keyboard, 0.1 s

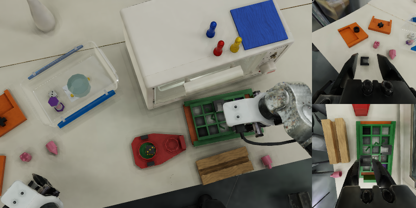R 189 766 160, -37 93 -9, -20 1 98, 25. L -273 763 25, -61 61 50, 62 -2 78, 42. Camera 819, 0 97 26, 100 0 0

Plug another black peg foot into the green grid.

R> r1 w1 x25
